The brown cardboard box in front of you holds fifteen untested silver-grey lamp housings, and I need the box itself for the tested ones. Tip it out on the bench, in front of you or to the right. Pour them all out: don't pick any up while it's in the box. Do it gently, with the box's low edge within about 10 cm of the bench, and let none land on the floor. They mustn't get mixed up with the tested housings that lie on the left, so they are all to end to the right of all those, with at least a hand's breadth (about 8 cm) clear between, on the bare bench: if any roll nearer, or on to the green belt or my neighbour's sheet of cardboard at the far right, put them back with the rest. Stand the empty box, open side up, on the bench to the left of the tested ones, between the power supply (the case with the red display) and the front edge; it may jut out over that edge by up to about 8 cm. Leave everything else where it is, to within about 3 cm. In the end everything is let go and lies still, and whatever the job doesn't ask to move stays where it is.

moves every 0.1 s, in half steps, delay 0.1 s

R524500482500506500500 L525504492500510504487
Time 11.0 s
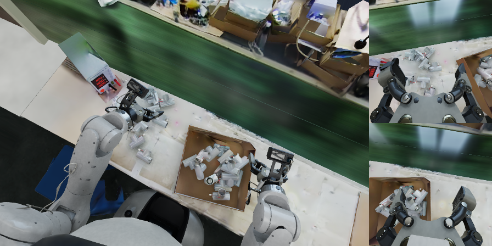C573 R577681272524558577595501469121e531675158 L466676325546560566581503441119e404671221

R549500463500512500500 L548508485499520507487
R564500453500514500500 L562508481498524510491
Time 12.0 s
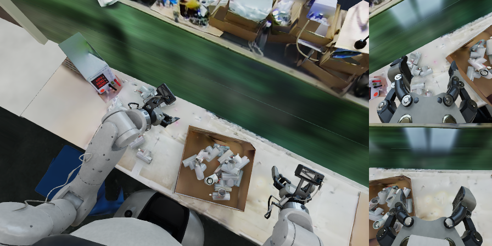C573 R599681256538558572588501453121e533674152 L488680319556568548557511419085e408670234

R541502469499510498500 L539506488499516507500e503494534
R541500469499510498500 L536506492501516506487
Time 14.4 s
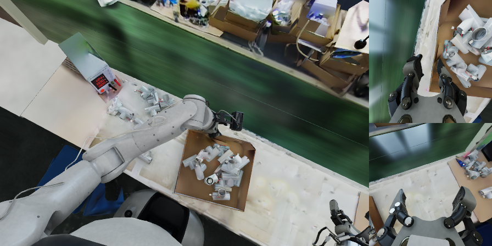C573 R641681224559559555568501426121e542672150 L539698302551586500479512403033e439652266

L517516494500510504500
L511514495500508504500
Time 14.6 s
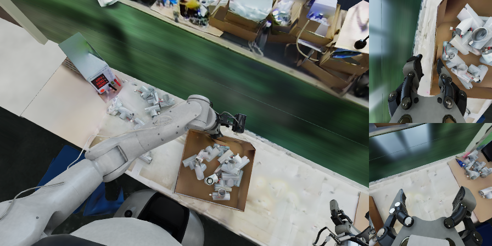C573 R641681224559559555568501426121e542672150 L540700302549587498477511403033e440651266

L511510495501506502500
L511510495501506502500e507484514
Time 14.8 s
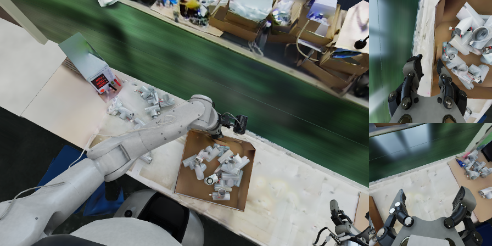C573 R641681224559559555568501426121e542672150 L542700301549587497475511404033e442649267

L511510495499506503500e508480516
L507510501500506504500
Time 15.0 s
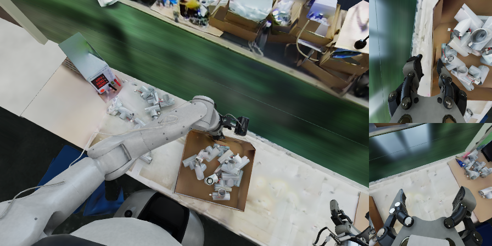C573 R641681224559559555568501426121e542672150 L543702301548588496472510405033e443647268

L504508500
L505502497
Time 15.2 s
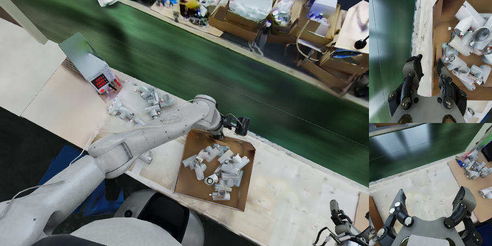C573 R641681224559559555568501426121e542672150 L543702301547588495471510405033e444647269

hold
hold
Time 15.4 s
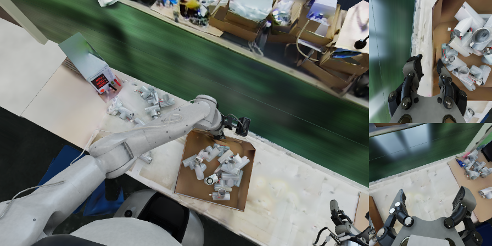C573 R641681224559559555568501426121e542672150 L543702301547588495471510405033e444647269

hold
L501526502
L502548504500502500500
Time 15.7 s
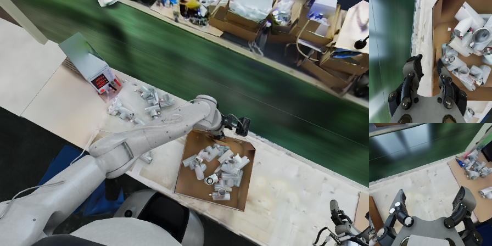C573 R641681224559559555568501426121e542672150 L544703301548588495471511405033e444646269

L496542502
L496532502
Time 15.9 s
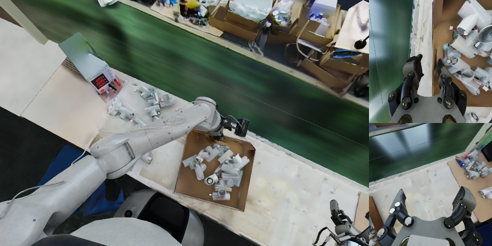C573 R641681224559559555568501426121e542672150 L544709301547588495470510405033e445646268

L500530500
L497532499
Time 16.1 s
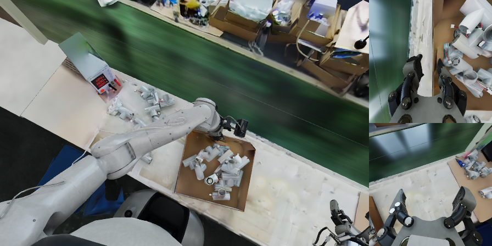C573 R641681224559559555568501426121e542672150 L544711301547588495470510405033e445646268

L499522498e500492509
L499518498e498490510
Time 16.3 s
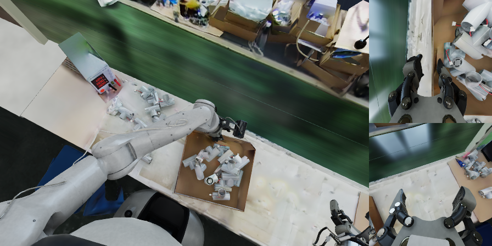C573 R641681224559559555568501426121e542672150 L544714301548588494470510405033e446645269

L495516504
L495518504
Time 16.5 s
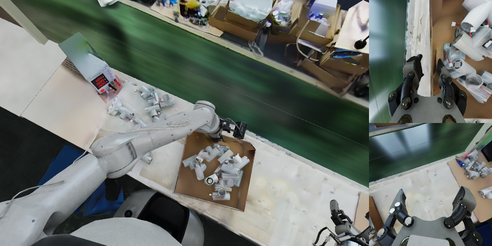C573 R641681224559559555568501426121e542672150 L544715301547588494470510405033e446645269

L499516503
L500516500
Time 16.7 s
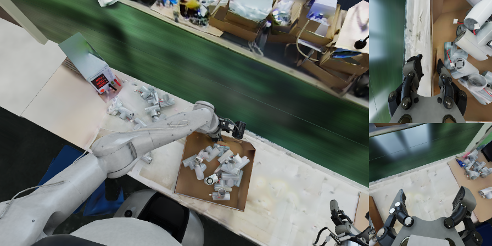C573 R641681224559559555568501426121e542672150 L544717301547588495470510405033e446645269

L500514500
L498508501500500500468
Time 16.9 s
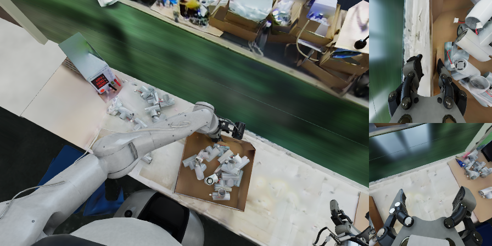C573 R641681224559559555568501426121e542672150 L544718301547588494470510405026e447645269

L500502500500500500468
L500500500502500499480
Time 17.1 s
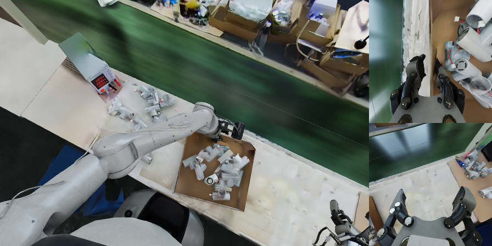C573 R641681224559559555568501426121e542672150 L544719301547588494470510405007e447645269

L501500502502500499494
L500500500500500500494
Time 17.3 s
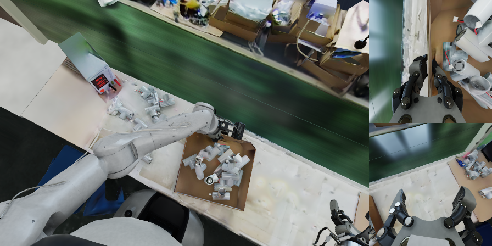C573 R641681224559559555568501426121e542672150 L544718301548588495470510405007e447645268

L498500501500500500494
hold
